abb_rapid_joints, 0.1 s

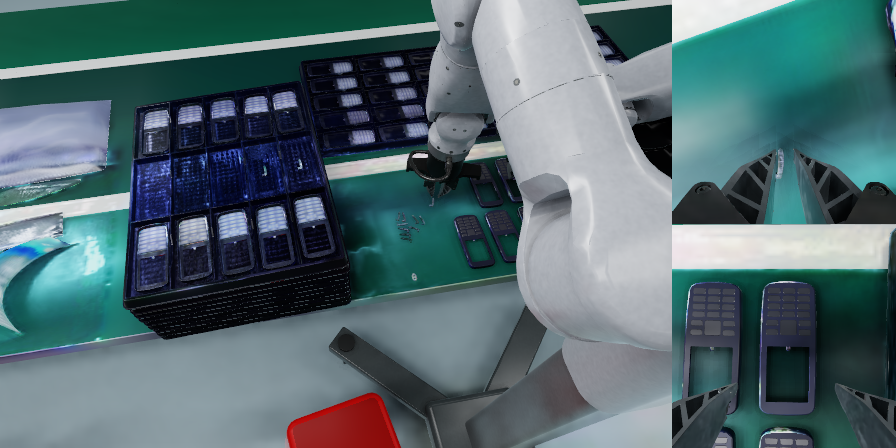R joints 4 -63 -32 -105 157 2 -58, 394 -44 58, 25 0 -97, 0 -100 0, 65. L joints 157 84 -104 -93 -158 21 6, 399 141 17, 5 -2 -100, -34 -94 0, 12. Camera -125 440 762, 55 -9 -83, -17 -99 -1
T_ROB_R: MoveAbsJ [3.7,-63.4,-31.5,-105.0,157.0,2.0,-58.2], vmax, fine, tool0;
T_ROB_R: g_MoveTo 64.9;
T_ROB_L: MoveAbsJ [156.7,84.0,-103.6,-93.5,-158.5,21.4,6.4], vmax, fine, tool0;
T_ROB_L: g_MoveTo 12.0;

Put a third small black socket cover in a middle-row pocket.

T_ROB_R: g_MoveTo 66.3;
T_ROB_L: MoveAbsJ [157.5,84.0,-103.6,-92.9,-158.4,21.3,6.4], vmax, fine, tool0;
T_ROB_L: g_MoveTo 11.8;
